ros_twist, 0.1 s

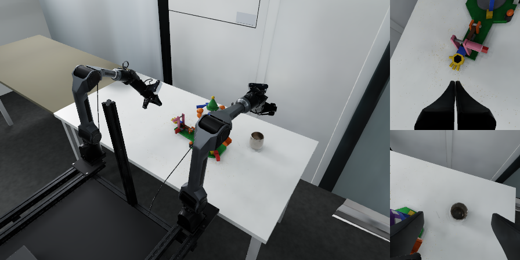R 498 -294 268, 67 16 -73, 29 -95 5, 98. L 391 221 157, 45 -40 -80, -88 -35 -32, 0. Camera -458 -636 948, 63 45 -63, 59 -81 1

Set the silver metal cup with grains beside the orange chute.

right_twist: {linear: {x: 0.025, y: -0.008, z: -0.148}, angular: {x: 0.01, y: 0.25, z: -0.07}}
right_gripper: {position: 0.098}
left_twist: {linear: {x: 0.000, y: 0.000, z: 0.000}, angular: {x: 0.00, y: 0.00, z: 0.00}}
left_gripper: {position: 0.000}
